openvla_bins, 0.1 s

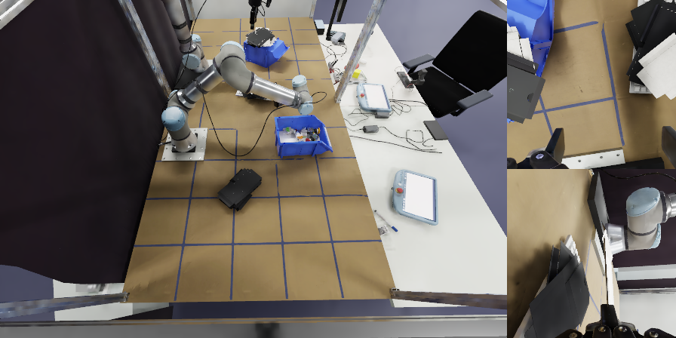R 83 -522 1328, -76 -42 50, -12 -65 -75, 1. L 0 -889 1252, -7 46 88, -16 87 -47, 87. Camera 1018, -1 -49 -87

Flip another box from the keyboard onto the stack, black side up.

128 128 128 128 127 127 0 128 128 128 128 128 128 253
